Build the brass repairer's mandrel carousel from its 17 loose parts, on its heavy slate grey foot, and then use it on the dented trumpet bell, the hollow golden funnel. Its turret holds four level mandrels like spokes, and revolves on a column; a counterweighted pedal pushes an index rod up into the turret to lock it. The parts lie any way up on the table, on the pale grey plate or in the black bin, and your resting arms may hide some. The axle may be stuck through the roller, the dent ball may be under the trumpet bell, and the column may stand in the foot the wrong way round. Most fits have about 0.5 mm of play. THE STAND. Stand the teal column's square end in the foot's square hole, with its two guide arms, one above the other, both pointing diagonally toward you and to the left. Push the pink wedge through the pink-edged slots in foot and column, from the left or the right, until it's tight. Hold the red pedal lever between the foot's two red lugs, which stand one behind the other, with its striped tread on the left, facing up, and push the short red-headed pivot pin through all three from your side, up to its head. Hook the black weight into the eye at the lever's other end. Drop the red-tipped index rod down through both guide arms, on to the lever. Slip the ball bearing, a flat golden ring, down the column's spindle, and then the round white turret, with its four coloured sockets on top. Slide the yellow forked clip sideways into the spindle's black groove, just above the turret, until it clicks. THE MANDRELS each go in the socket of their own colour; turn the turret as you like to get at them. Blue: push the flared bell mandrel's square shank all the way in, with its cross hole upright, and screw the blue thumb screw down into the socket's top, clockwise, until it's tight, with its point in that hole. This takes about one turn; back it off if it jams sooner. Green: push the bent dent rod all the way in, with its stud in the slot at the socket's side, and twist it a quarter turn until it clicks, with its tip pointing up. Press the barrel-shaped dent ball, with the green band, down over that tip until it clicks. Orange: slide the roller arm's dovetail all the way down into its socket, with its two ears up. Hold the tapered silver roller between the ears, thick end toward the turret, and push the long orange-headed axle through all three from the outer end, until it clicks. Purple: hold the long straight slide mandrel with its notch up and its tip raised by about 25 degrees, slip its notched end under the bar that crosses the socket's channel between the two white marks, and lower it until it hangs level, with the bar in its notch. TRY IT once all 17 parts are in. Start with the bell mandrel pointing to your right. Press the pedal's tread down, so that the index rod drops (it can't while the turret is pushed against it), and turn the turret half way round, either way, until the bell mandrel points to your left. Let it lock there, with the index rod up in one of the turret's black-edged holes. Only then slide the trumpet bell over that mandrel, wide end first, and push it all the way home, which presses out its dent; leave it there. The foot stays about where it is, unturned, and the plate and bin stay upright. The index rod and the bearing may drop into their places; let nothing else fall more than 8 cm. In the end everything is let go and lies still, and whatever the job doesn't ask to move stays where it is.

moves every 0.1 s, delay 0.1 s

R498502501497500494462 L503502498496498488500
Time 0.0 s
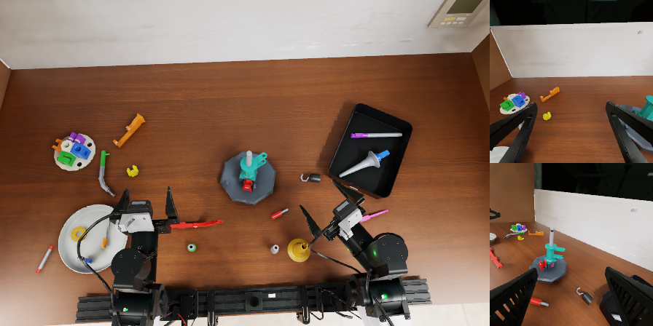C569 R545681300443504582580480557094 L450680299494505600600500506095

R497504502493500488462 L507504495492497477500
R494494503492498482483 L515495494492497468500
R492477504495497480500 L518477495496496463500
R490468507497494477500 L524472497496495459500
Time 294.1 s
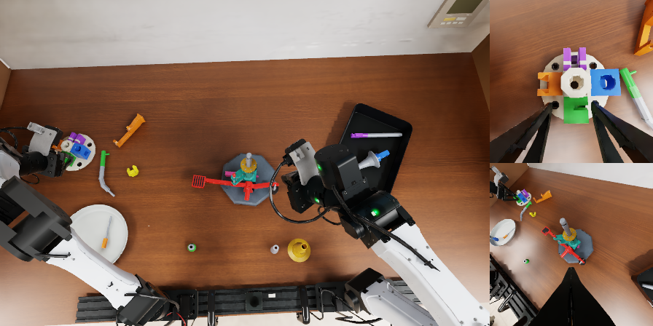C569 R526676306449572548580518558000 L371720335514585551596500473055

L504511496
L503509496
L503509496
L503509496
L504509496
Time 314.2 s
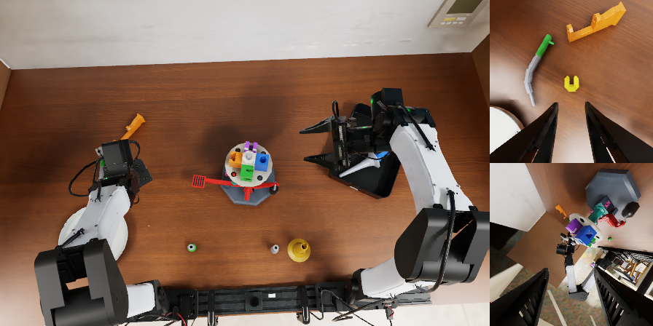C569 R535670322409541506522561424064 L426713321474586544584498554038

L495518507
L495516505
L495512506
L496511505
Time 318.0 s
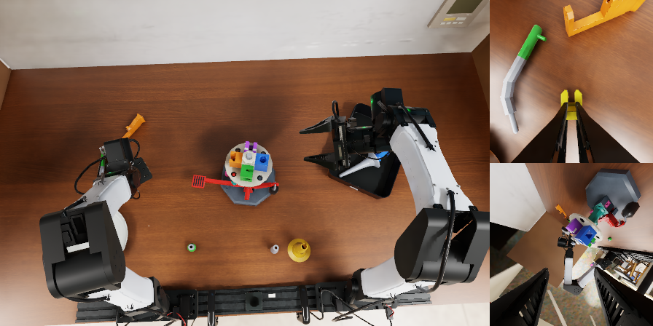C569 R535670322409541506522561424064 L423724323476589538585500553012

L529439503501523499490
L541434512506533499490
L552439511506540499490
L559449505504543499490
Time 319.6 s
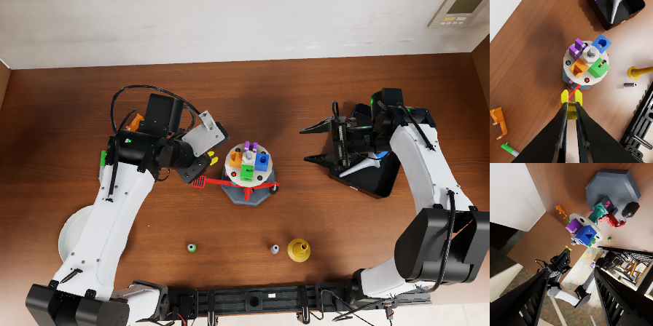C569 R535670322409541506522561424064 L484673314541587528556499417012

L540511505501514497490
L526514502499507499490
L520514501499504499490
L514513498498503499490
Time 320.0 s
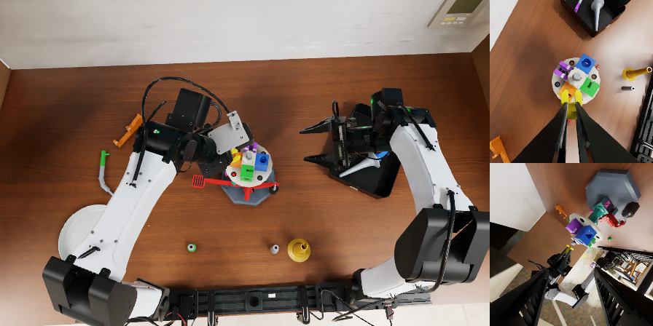C569 R535670322409541506522561424064 L495675316547585524544501410012

L511515496496502500490
L508516494495502501490
L507514494495501501490
L506511494496501500490
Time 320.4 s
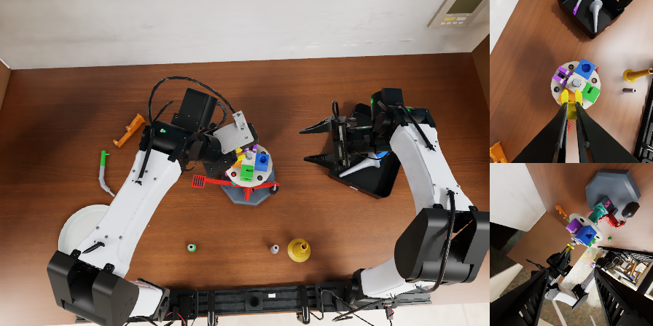C569 R535670322409541506522561424064 L497676317548585524542502409012

L505510495497501500490
L505510495497501500490
L505511494496501500490
L504509495497500500490
L503506497
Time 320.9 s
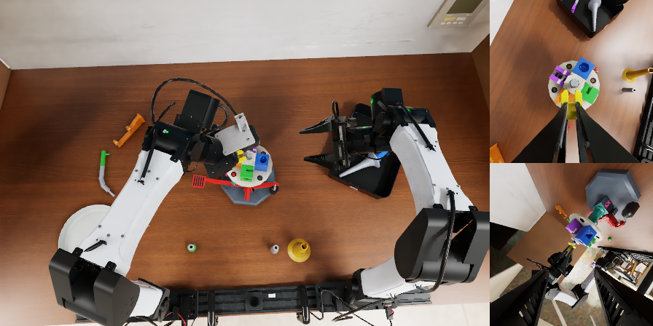C569 R535670322409541506522561424064 L498677316547585522541501409012

L502502498
hold
hold
hold
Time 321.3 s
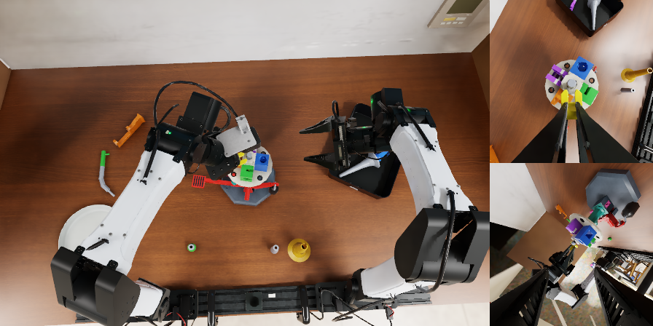C569 R535670322409541506522561424064 L498678316547586521542499409012

L502502500500502500490
L503505500
L504507500499503500490
L502505499499503500490
L501503500
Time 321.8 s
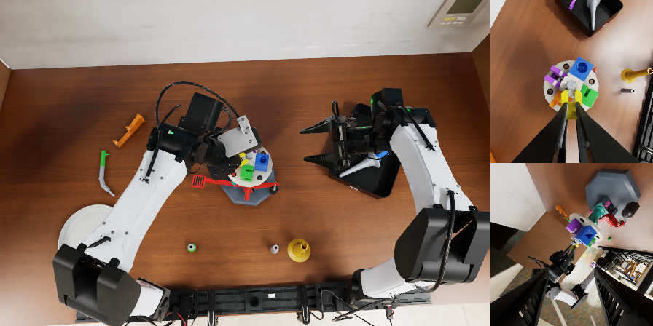C569 R535670322409541506522561424064 L499680316548585520541498409012

hold
hold
L499502500
L499503501500503501490
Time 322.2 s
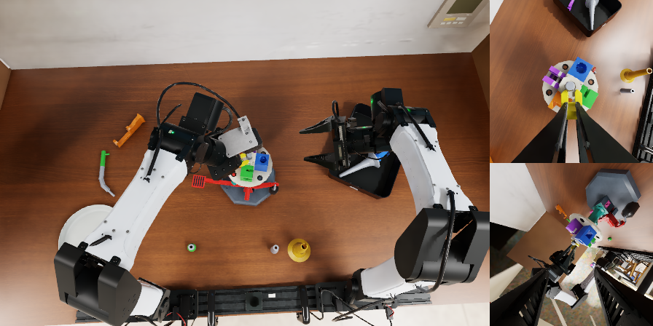C569 R535670322409541506522561424064 L499680316548585520540498409012

L499502500
L500501500500500500490
hold
hold
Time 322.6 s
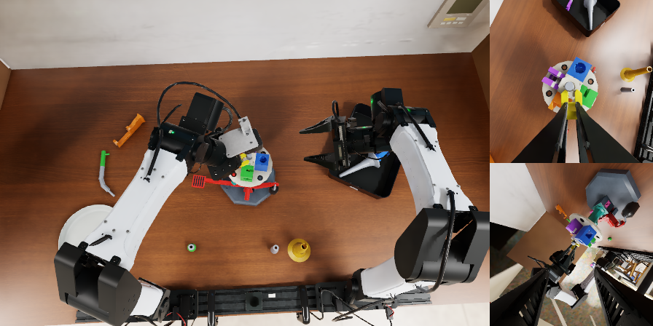C569 R535670322409541506522561424064 L499680316549585519539499408012

hold
hold
hold
hold
L498502500
L497503500499499501490
L498502500
L499501500500500501490
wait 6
L498499501500499501490
L498497502499498502490
L498497502
L498497503
L498497503
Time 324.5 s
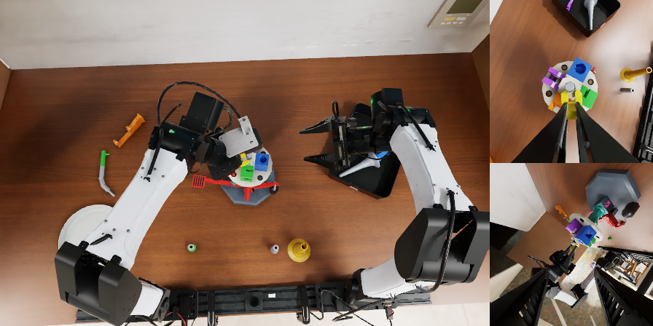C569 R535670322409541506522561424064 L499680316549585519539498408012

L498497503
L499497503
L499497503
L499497502
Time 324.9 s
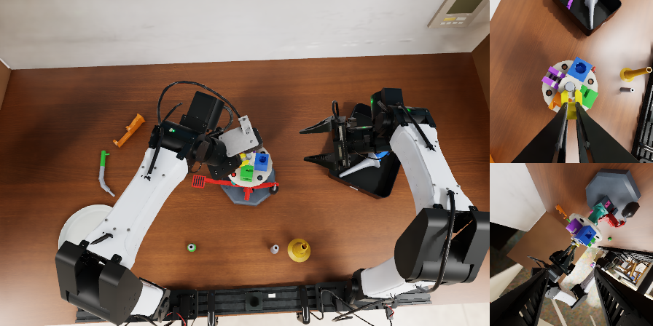C569 R535670322409541506522561424064 L499680316548586519540498408012

L499498502
L500498502
L500498501
L500498501
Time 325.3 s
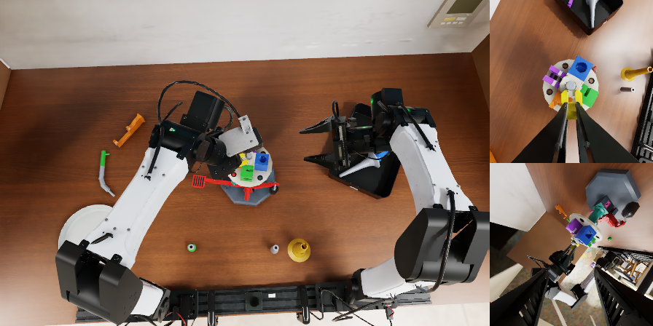C569 R535670322409541506522561424064 L499680316547586519541498409012

L501498501
L501498501
L500498501
L501498501
L501498500
L501498500
L502497500501501499490
L503497500502502498490
L502498500501501499490
L501499500
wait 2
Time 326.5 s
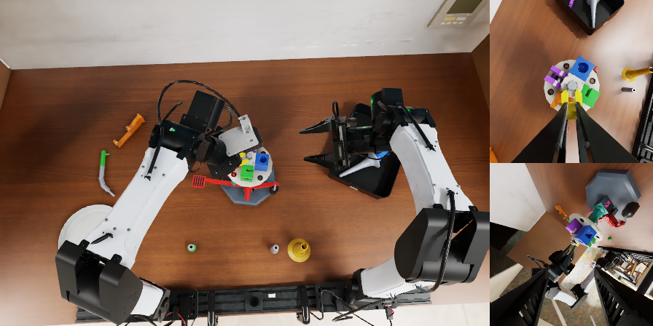C569 R535670322409541506522561424064 L499680316546586520541499409012

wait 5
L502500499
L503500500
L503500500
L503500500
L504500500
L505500500
L505500501
L505500501
L504500501
L504500501
L504500501
L504500501
L503500501
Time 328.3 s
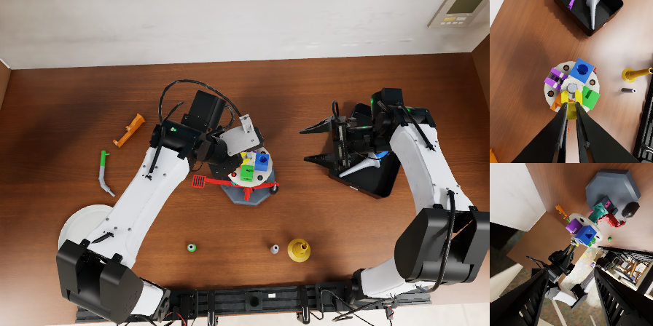C569 R535670322409541506522561424064 L500680317547586520540499408012

hold
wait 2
L501500500
L502499501
L503500501
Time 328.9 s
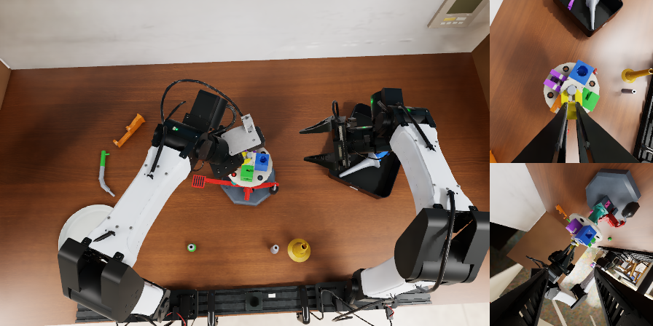C569 R535670322409541506522561424064 L500680317547586519540499408012

L504499502
L502499501
hold
hold
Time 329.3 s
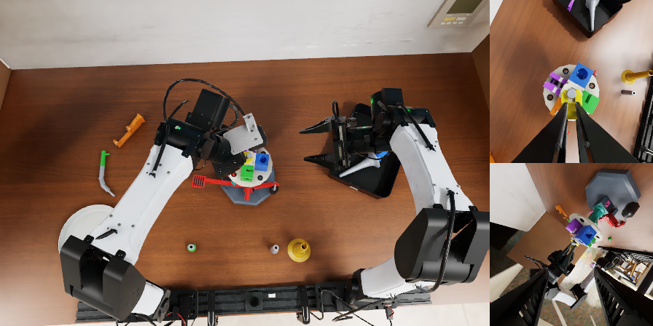C569 R535670322409541506522561424064 L501680317547586519540498408012

hold
L501499500
L502499500500501499490
L503499501
L505499502
L507499502
L508499502
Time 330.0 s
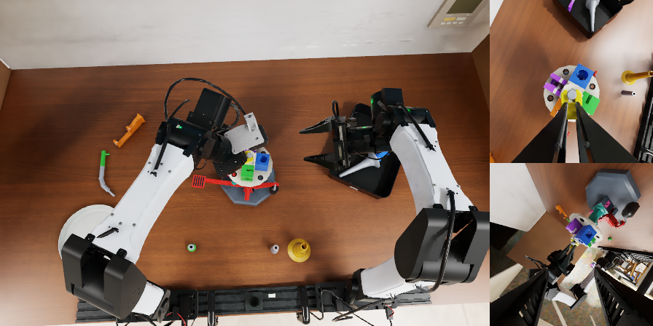C569 R535670322409541506522561424064 L502680318547586519540499408012

L506499502
L506499501
L504499500
L503499500
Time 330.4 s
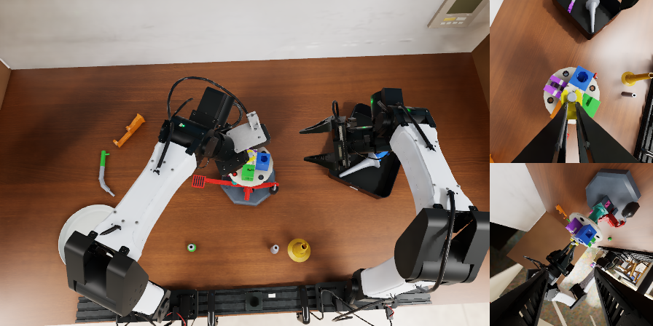C569 R535670322409541506522561424064 L503680318547586519540498408012

L503499500
L503499500
L502499500
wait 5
L502499500
L503499501
L503499501
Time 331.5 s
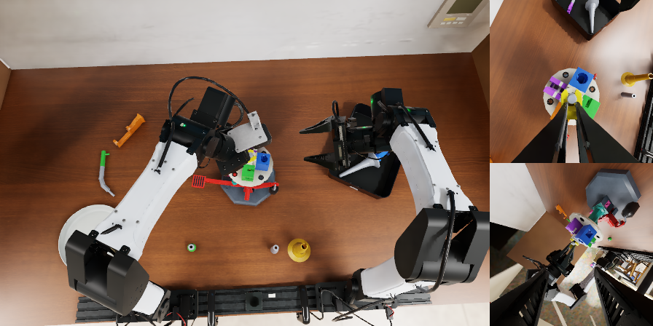C569 R535670322409541506522561424064 L504680318548586519539498408012

L503499501
L502499500
L502499500
L502499500
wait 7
L500499499
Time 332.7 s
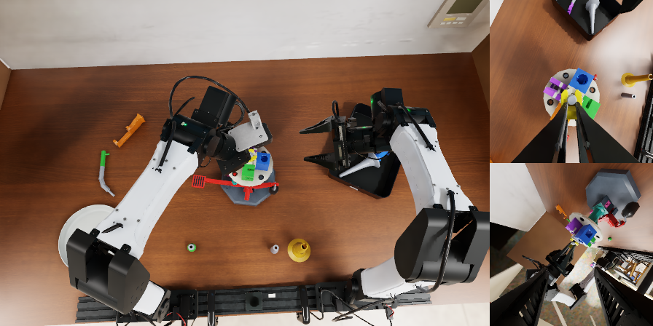C569 R535670322409541506522561424064 L504680319548586519540498408012

L499499499
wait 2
L499499499500500499514
L499499499500500499511
L499500499500500499508
L494503498
L492504499500498503500
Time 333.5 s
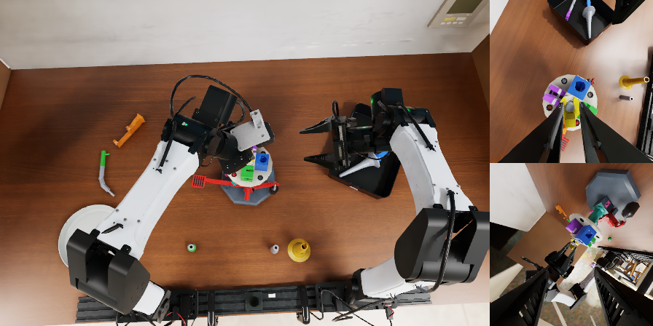C569 R535670322409541506522561424064 L506678319551584518538497408023

L492504499500498503500
L492504499500498503500
L493504499500498503500
L494504498
L495503498
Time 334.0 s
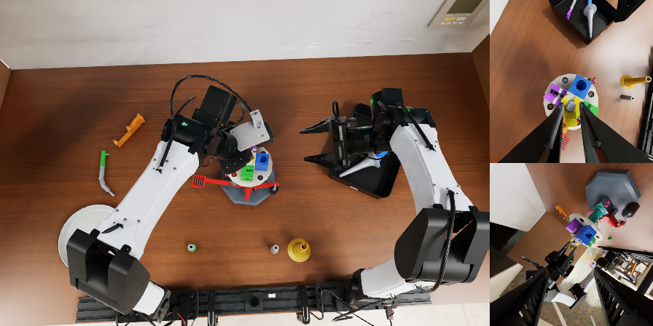C569 R535670322409541506522561424064 L505679319550585519539498408023

L497502498
hold
hold
hold
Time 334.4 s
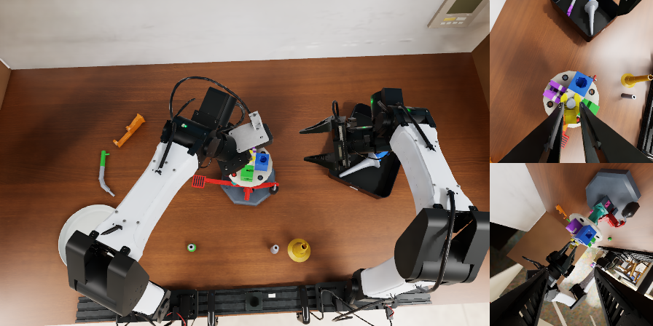C569 R535670322409541506522561424064 L505679318548585519539499408023

hold
R516508498505503489468 L496496496498500500500
R533515495510506477468 L491491493497501501500
R550522493514510467485 L490483494
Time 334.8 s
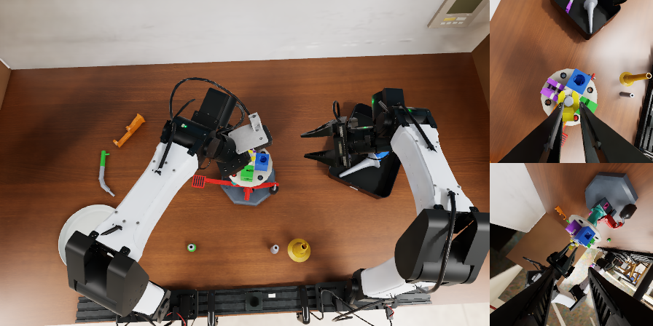C569 R537671322411544508523561425040 L503680316547587517539497408023

R559526493516512462500 L491475498502502499500
R566534494514514459500 L497461508512507494500
R571541495512517457500 L502451515519512491500
R575545498509519457500 L501454509526519489540
